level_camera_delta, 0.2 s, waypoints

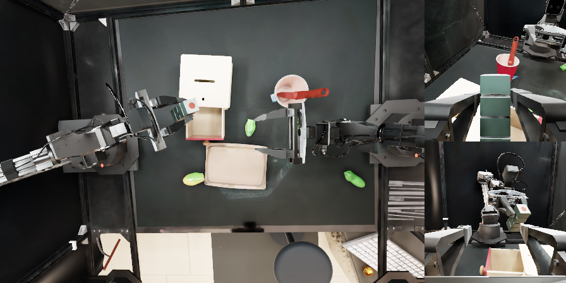R 47 668 -63, -98 -18 -5, -5 -1 100, 66. L -135 679 0, 89 33 33, 37 -7 -93, 36. Camera 901, -10 99 -12, 100 10 0

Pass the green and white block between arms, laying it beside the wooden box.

R505506501500500498501 L473519517495491513464
